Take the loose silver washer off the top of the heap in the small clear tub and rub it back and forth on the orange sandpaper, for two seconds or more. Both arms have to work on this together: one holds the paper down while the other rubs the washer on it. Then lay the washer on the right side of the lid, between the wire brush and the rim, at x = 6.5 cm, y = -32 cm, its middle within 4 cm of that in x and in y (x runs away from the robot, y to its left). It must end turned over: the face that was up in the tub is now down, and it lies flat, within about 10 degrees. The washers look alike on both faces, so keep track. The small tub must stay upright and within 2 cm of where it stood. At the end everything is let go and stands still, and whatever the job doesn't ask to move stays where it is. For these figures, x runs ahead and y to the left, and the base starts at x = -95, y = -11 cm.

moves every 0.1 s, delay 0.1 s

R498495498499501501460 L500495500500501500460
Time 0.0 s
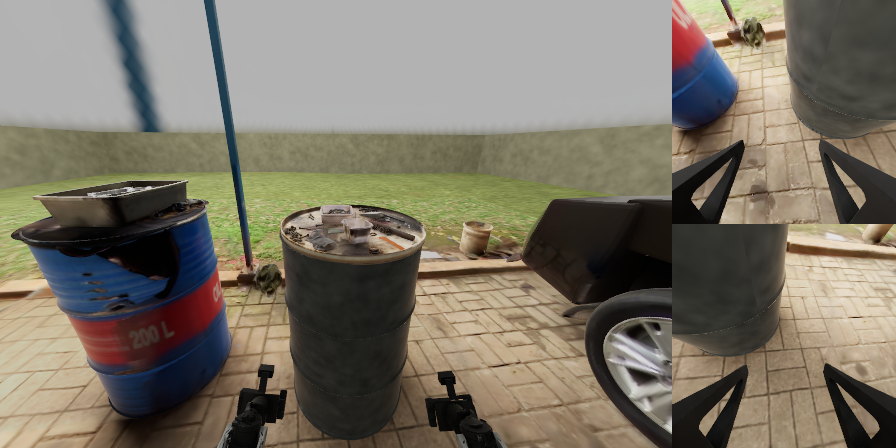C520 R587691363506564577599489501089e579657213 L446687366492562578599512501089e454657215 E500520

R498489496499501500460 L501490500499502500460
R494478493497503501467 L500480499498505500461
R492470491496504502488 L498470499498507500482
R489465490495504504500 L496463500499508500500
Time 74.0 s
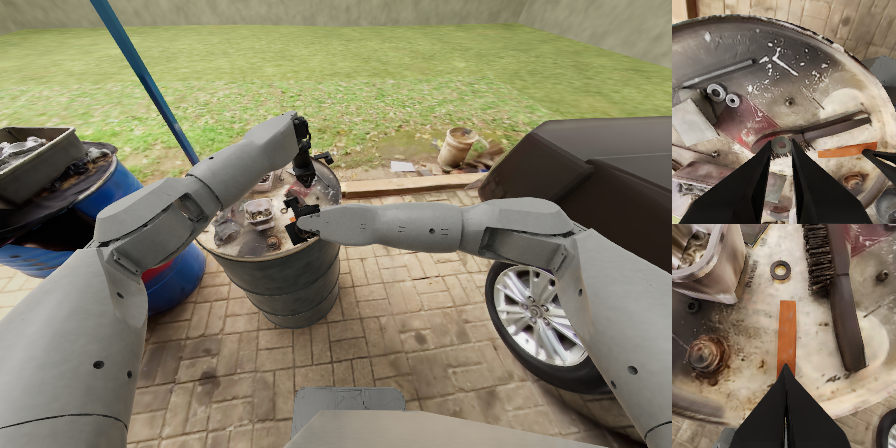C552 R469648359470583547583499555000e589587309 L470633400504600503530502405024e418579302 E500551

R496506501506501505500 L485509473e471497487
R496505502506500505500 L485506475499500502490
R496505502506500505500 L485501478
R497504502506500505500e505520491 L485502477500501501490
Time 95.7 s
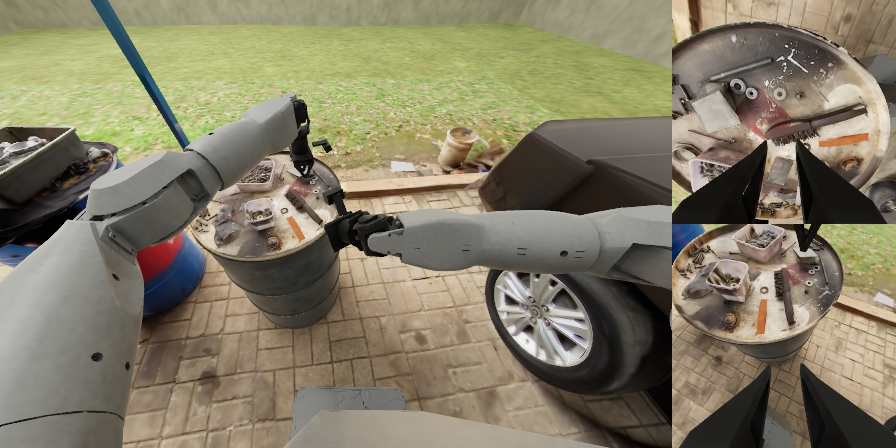C552 R497619342462570561584499554034e626578298 L470624407502600501532501405034e424569308 E500551

R500504500 L500503500
R500504500 L500504500
R500504500 L500504500
R500504500 L500504500
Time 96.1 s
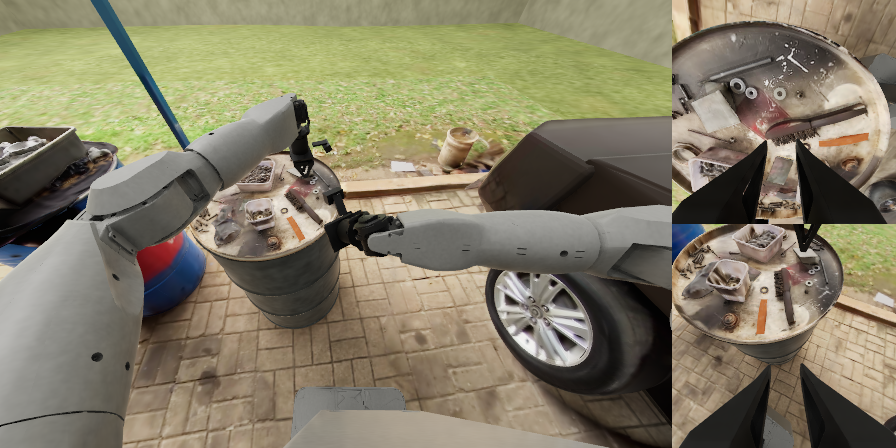C552 R497619342462570561584499554034e626578298 L470624407502600501532501405034e424569308 E500551

R500504500 L500504500
R500504500 L500504500
R500504500 L500504500
R500504500 L500504500
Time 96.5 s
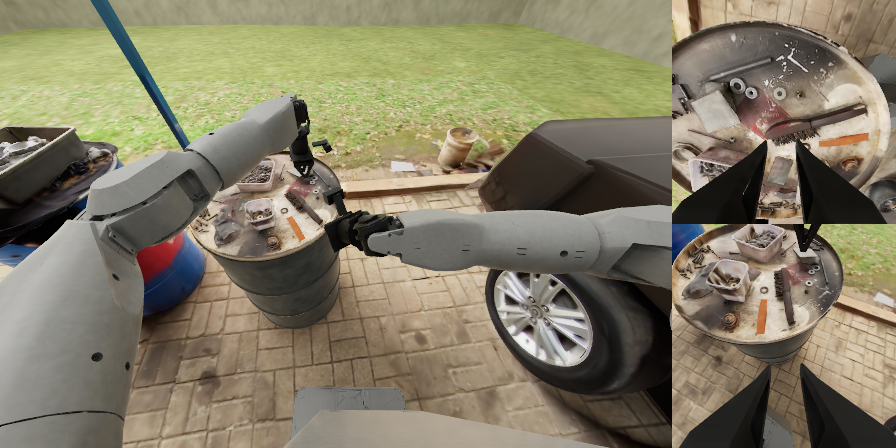C552 R497619342462570561584499554034e626578298 L470624407502600501532501405034e424569308 E500551

R500504500 L500504500
R500504500 L500504500
R500504500 L500504500
R500504500 L500504500
R500504500 L500504500
R500504500 L500504500
R500504500 L500504500
R500504500 L500504500
done
